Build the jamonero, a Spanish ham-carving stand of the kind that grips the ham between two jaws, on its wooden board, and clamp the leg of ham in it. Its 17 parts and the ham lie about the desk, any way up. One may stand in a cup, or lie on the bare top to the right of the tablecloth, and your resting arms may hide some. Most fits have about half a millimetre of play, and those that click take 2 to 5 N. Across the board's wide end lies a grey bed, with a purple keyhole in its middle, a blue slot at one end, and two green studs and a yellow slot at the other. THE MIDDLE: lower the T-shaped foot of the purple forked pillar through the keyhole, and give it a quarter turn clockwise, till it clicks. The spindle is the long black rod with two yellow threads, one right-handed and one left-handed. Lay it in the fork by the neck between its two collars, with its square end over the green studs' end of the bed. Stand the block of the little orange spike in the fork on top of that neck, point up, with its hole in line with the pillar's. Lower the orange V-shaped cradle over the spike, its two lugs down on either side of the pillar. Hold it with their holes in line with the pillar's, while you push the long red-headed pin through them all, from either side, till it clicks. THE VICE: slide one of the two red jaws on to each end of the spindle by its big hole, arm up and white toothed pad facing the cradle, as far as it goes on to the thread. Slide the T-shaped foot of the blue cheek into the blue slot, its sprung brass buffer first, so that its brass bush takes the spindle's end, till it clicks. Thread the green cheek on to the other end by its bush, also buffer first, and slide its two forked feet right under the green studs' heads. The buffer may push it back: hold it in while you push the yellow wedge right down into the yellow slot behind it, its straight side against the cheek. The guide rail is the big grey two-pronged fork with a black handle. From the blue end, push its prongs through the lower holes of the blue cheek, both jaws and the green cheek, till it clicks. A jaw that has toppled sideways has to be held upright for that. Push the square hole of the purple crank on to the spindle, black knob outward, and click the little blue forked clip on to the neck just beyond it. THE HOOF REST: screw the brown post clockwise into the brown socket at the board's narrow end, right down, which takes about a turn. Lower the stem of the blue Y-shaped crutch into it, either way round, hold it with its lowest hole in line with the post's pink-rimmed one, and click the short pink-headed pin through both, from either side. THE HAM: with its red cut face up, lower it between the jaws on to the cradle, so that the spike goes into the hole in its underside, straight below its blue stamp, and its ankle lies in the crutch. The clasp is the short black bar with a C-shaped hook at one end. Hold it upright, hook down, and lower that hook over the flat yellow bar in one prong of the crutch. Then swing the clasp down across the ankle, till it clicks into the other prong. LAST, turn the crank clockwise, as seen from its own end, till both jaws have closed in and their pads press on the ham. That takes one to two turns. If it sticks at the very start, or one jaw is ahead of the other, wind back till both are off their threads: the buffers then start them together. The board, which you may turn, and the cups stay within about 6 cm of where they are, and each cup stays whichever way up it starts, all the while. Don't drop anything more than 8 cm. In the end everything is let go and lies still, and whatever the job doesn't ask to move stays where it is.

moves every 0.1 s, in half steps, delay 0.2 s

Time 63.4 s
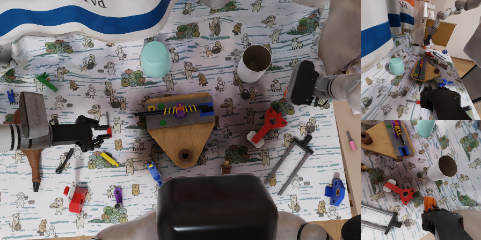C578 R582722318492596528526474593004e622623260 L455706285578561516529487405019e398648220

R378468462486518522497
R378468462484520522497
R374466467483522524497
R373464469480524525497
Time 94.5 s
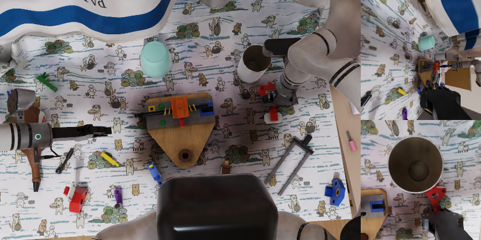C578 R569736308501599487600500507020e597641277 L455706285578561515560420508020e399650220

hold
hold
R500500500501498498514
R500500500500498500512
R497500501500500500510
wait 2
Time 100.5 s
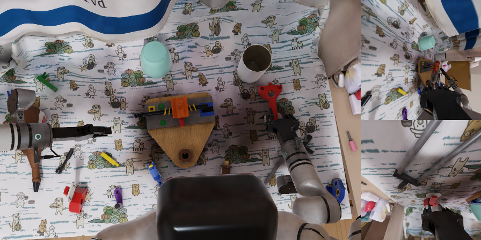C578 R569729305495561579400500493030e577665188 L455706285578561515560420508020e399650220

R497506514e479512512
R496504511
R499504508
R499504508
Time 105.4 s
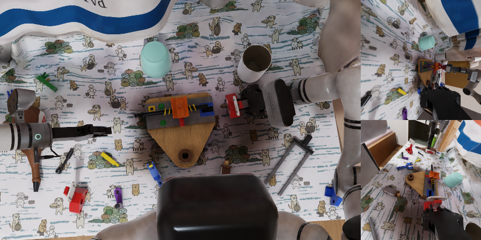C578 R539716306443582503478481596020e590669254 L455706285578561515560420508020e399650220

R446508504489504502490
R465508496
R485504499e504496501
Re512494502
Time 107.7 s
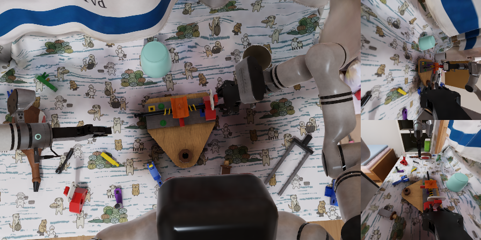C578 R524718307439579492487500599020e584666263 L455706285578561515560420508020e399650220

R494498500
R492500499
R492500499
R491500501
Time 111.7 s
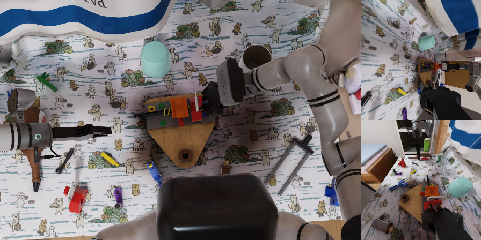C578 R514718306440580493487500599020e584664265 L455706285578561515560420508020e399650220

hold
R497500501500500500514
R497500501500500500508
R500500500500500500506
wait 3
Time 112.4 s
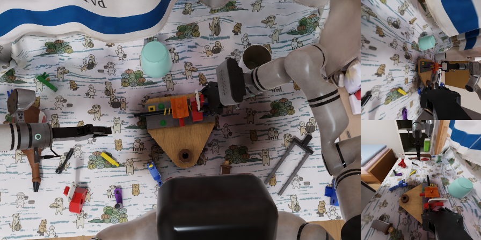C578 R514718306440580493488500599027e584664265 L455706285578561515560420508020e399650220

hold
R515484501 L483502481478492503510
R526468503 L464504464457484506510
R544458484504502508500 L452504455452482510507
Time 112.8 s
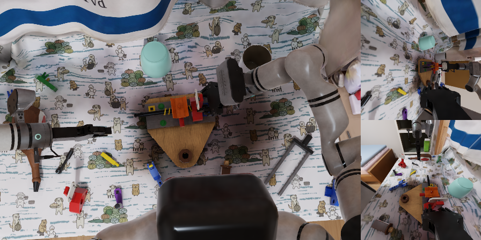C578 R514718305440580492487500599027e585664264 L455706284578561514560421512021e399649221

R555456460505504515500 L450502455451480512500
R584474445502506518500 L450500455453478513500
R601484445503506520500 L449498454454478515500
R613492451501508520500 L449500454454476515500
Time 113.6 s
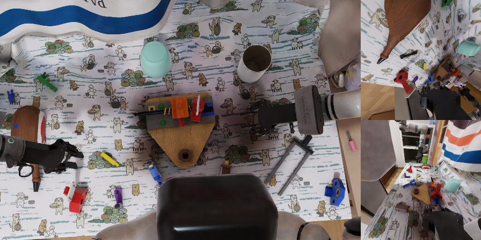C578 R544707292423563500493491599027e604666242 L436707265564576490554463575029e392636222

R524496498 L461508456460472524500
L467512456461472524500
L470516459463474527500
L477522462465474528500
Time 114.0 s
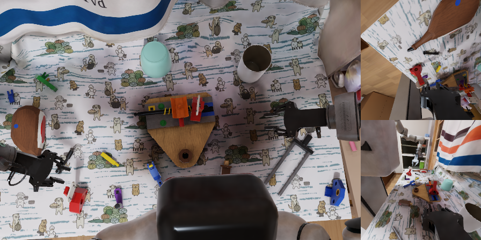C578 R556705292417555504498490599027e608663239 L429708258556580480542493590029e391632223

L484526467466472528500
L492516480481484517500
L497506497496498505500e503510503
Le503510503
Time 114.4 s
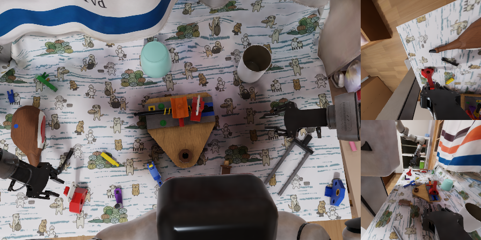C578 R556705291417555504498490599027e609663238 L424713249546583468520525595029e391631225

hold
hold
hold
L509516493498498499500
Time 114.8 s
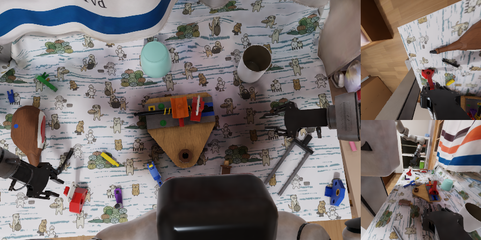C578 R556705291417555504498490599027e609663238 L424713249544584468519527595029e391632225

L517528489498496499500
L519530488
L513520492500498500500
L510516495
L508516496
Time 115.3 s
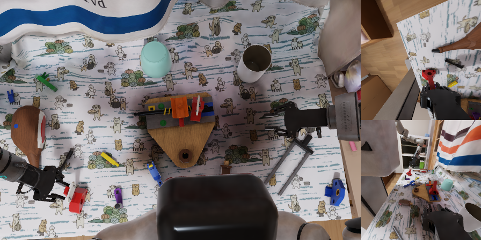C578 R556705291417555504498490599027e609663238 L426718247545583467517528595029e392634224

L508514495
L508512496
L508512496
L505510498
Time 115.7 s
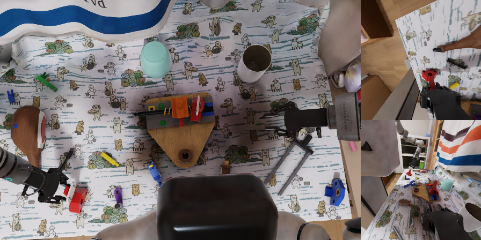C578 R556705291417555504498490599027e609663238 L428720246545583468516528595029e392636223

L505508498
L505510498
L504506499500500500470
L502502501500498500470
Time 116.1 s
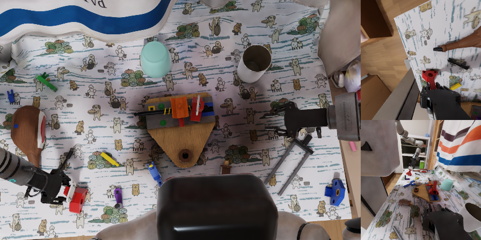C578 R556705291417555504498490599027e609663238 L429722245545583468516528595029e393637222

L500500500500500500481
L500500500500500500481
L500500500500500500481
L500500500
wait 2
L499500502
L509478516504498501490
L516456531506496500490
L534464570511490498490
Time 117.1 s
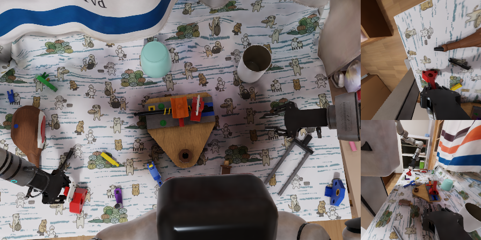C578 R556705291417555504498490599027e609663238 L429722245545583468515528595020e393637223

L548482596515486499490
L563490614520486499490
L563490614520486499490
L561490613520486499490
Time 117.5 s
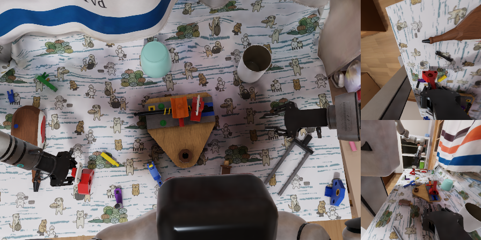C578 R556705291417555504498490599027e609663238 L437717260547586478507521598020e393637227

L561490613518486498490e524532547
L559490608518486498490e528532546
L558492599516486497490
L547492581513490498490
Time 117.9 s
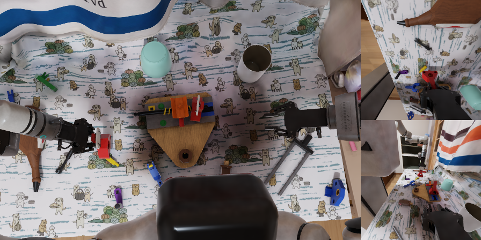C578 R556705291417555504498490599027e609663238 L448715282549587495495509599020e396641236

L538494565511492498490
L541502538507496498490
L548510521
L533506508
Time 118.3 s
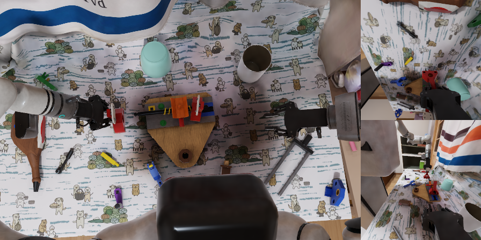C578 R556705291417555504498490599027e609663238 L457714297550587505487501599020e400644242

L515500505
L503498503
L503498503
hold
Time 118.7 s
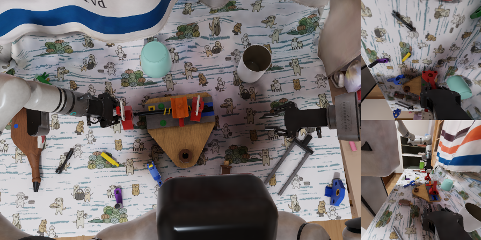C578 R556705291417555504498490599027e609663238 L462715299550586506487501599020e402646245

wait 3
L508498503
L512498502
L514498503
L512498502
L514498503
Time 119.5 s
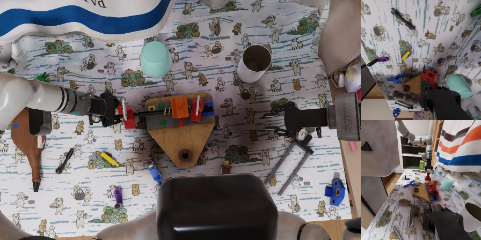C578 R556705291417555504498490599027e609663238 L463715299550586506487500599020e403646245

L515498501
L515498501
L513498500
L512498502
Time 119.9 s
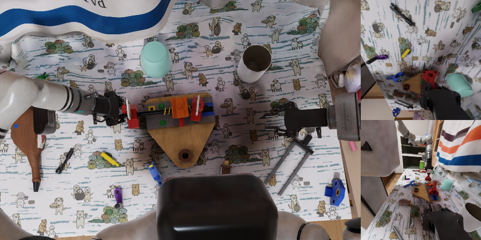C578 R556705291417555504498490599027e609663238 L466715299550586506487500599020e404646247

L514500503
L514500503
L515498501
L514498503
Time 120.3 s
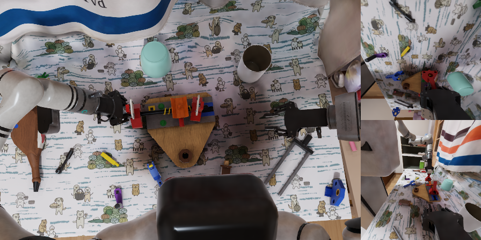C578 R556705291417555504498490599027e609663238 L468715300550586506487500599020e404646248

L514500503
L512500502
L513500500
L513500500
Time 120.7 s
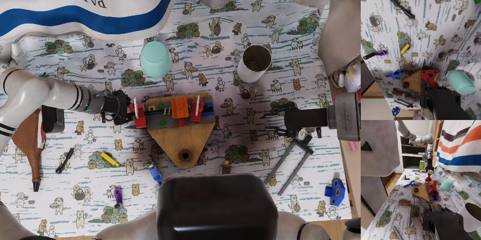C578 R556705291417555504498490599027e609663238 L471715300550586506487500599020e405647249

L510500501
L510500501
L512502502
L508502501
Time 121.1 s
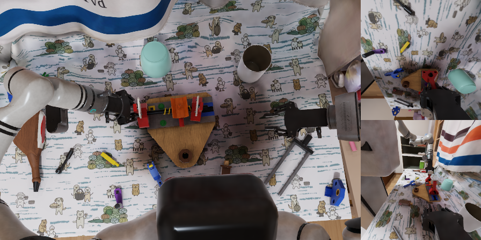C578 R556705291417555504498490599027e609663238 L473715300550586506487500599020e406647250

L510500501
L512500502
L514498503
L514500503
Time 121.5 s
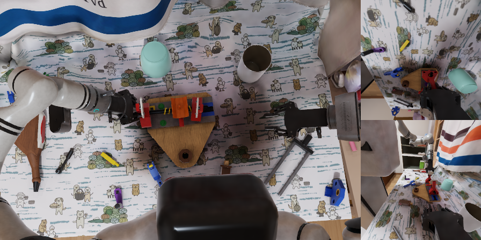C578 R556705291417555504498490599027e609663238 L475715301550586506487500599020e407648250

L514500503
L515500501
L514498503
L514498503
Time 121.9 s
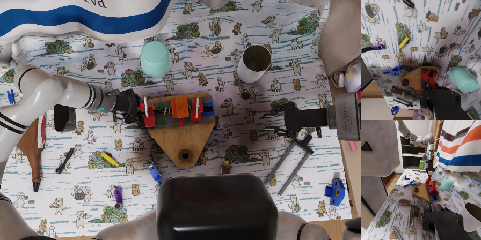C578 R556705291417555504498490599027e609663238 L477715301550586506487500599020e408648252

L514500503
L514500503
L514500503
L514500503
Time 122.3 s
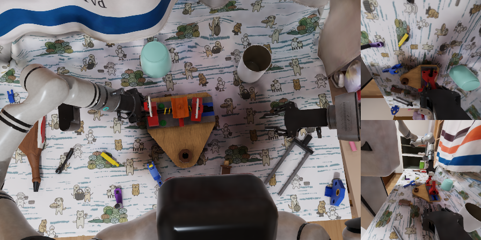C578 R556705291417555504498490599027e609663238 L479715301550586506487500599020e409648253

L513500500
L514498503
L512498502
L512500502
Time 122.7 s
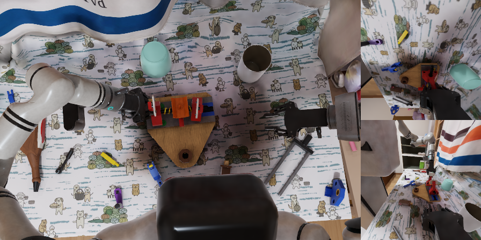C578 R556705291417555504498490599027e609663238 L482715302550586506487500599020e411649254

L512500502
L510498501
L510498501
L512500502
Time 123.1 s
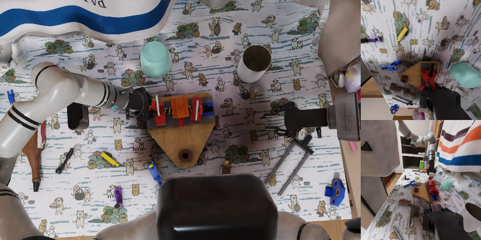C578 R556705291417555504498490599027e609663238 L485715302550586506487500599020e412649256

L515500501
L514500503
L514500503
L514498503
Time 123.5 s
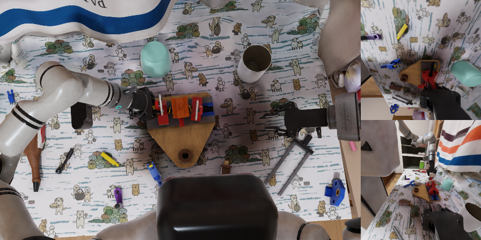C578 R556705291417555504498490599027e609663238 L487715302550586506487500599020e413649257

L515498501
L512498502
L508498501
L504500501
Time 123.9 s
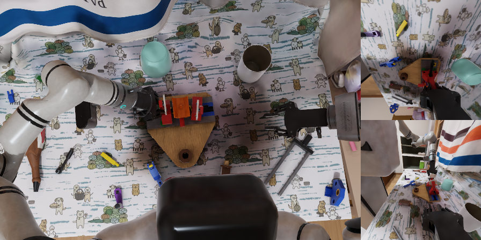C578 R556705291417555504498490599027e609663238 L489715303550586506487500599020e414649258

hold
hold
L504498501499500497490
L504498501
L506498500
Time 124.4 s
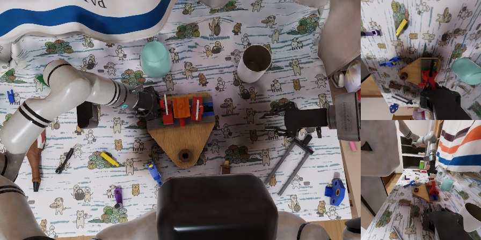C578 R556705291417555504498490599027e609663238 L490715303550586506487500599020e415650258

L506498500
L508496501
L500500500
hold
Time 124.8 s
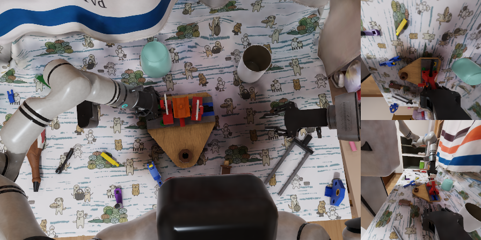C578 R556705291417555504498490599027e609663238 L490715303550586506487501599020e415650258

hold
hold
hold
L502498501499500502514
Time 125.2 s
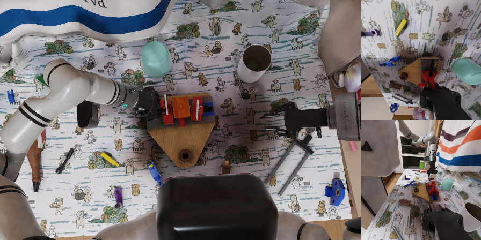C578 R556705291417555504498490599027e609663238 L490715303550586506488501599020e415650258

L502498501499500502507
L500500500500500500505
L496502499
L496502499
hold
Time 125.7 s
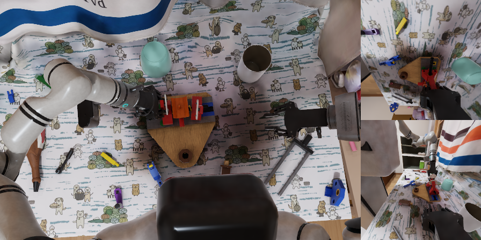C578 R556705291417555504498490599027e609663238 L490715303551586506487501599026e415649259

L496502499
L496502499
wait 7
R530512481509484486500 L488482498
R563524461519466471500 L476462496501502503500
R580530454521458465500 L436458490505500487500
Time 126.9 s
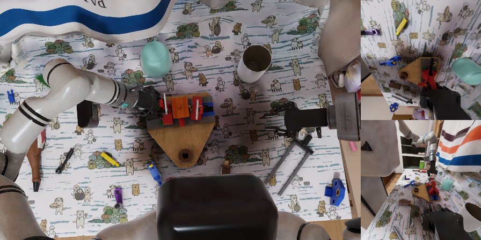C578 R557706291418557503496488599027e609663239 L490714303550586505487501599026e414649257

R582530455518458466500 L404462484508498471500
R580528454515456469500 L375482464504490470500
R581528453515454471500 L377486447504492470500
R582528455512454472500e532460494 L394498422504492465500
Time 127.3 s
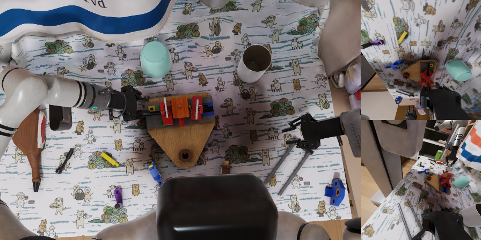C578 R572712282433574490463479591027e615657239 L476706300561579509489497599026e405648246

R583528453510454472500e531460492 L413506405506490460500
R584526456509452474500 L453508434501492475500e508524424
R582528455507450475500 L487502476497494490500e509514476
R582526455502450475500 L506494502
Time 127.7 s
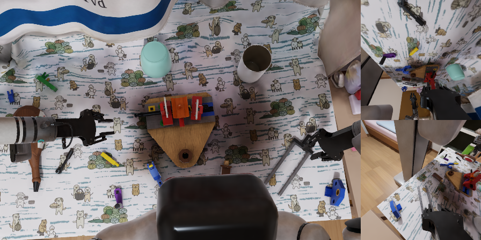C578 R586717273451585479435480573027e620651239 L457705287576563515486493599026e399650223

R582526455500450477500
R581526457499450478500
R579528456497450480500e514478490
R547516475498470489500e510482495
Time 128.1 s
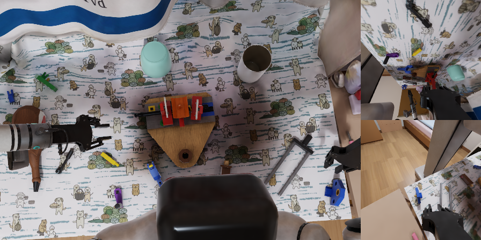C578 R602722264476592468410491543027e622647238 L455706284578561516483496598026e400652220

R517504493499492496500
hold
hold
hold
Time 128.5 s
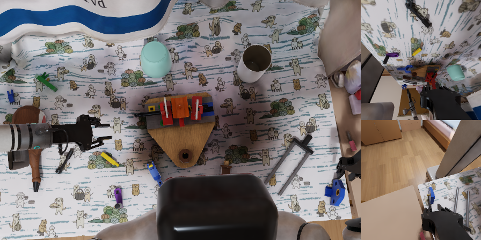C578 R612726258492592463402500522027e624644237 L455706285578560516483495598026e400652220

hold
R500508500
R499516496
R496520492
R496518492
R498516495
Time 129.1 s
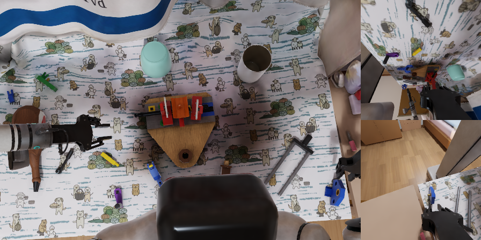C578 R612728258492593463402501522027e624645236 L455706285578560516483495598026e400652220

R498514495
R498514495
R498510495
R498510495
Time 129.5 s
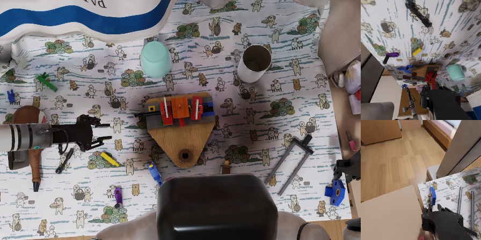C578 R612730257492593463402501522027e623646236 L455706285578560516483495598026e400652220

R498510495
R498510495
R499508497
R499508497
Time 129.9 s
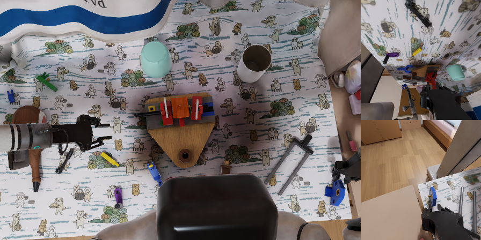C578 R612732256492593463402500522027e623647235 L455706285578560516483495598026e400652220

R497508497
R497508497
R498508495
R499508496
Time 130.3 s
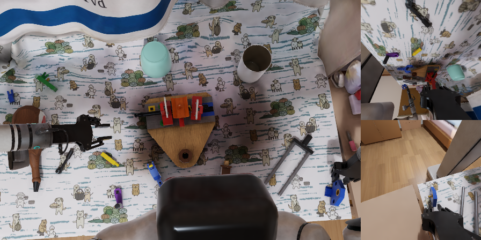C578 R612734256492593463402500522027e622648235 L455706285578560516483495598026e400652220

R498508495
R497506497
R497506497
R499508497
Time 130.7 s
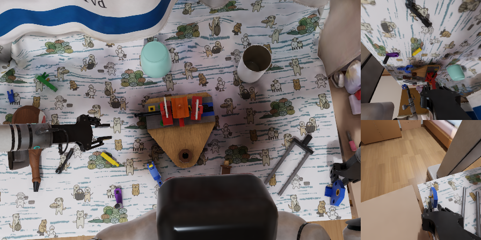C578 R612735255492593463402500522027e622648234 L455706285578560516483495598026e400652220

R499508496
R499506497
R499504497502500501473
R498502499502500501473
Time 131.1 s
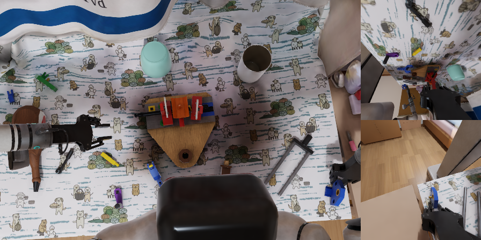C578 R612736255492593463402500522027e622649234 L455706285578560516483495598026e400652220

R498500499500500500484
R500500500500500500490
R500500500500500500489
R498500499500500500489
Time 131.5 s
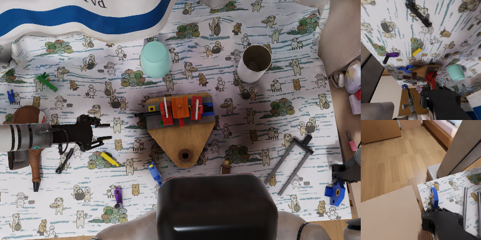C578 R612736254492593463402500522012e622649233 L455706285578560516483495598026e400652220

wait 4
R493476502501492503490
R489450502502482505490
R478454507507462511490
R469472510510446514490
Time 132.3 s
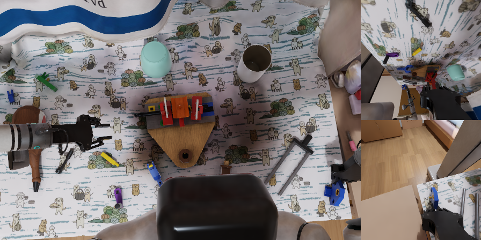C578 R610735254492593464402499520012e622648233 L455706285578560516483495598026e400652220

R460482516510442514490
R460484517510442512490
R457484521510442512490
R454486522510440512490
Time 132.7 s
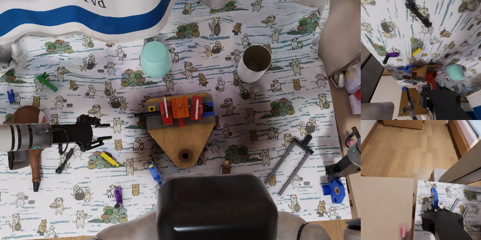C578 R604728257495594467402490486012e623646234 L455706285578560516483495598026e400652220

R453488524510440512490
R451492525509440512490
R448494526509440512490
R447494528510440512490
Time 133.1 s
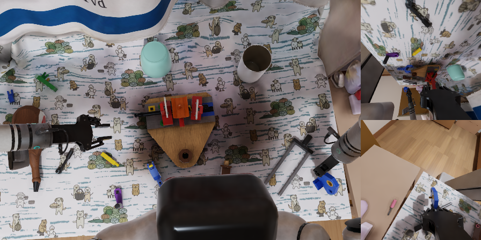C578 R595726261499596473418484445012e623646238 L455706285578560516483495598026e400652220

R447494530510440512490
R446496532511440510490
R444498531511440510490
R444498531511440510490
